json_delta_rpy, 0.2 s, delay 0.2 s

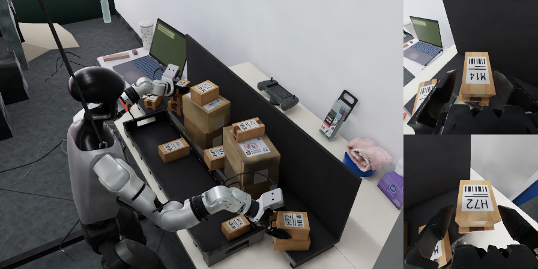R 395 -387 119, 75 -47 -47, -53 -85 0, 81. L 413 349 149, 77 45 -46, 50 -87 -1, 67. Camera -117 -874 994, 35 69 -64, 89 -46 -1

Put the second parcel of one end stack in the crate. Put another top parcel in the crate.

{"right": {"position": {"x": -0.1, "y": 0.0, "z": -1.0}, "rotation": {"roll": 0.2, "pitch": 0.5, "yaw": 0.1}, "grip": 0.61}, "left": {"grip": 0.41}}
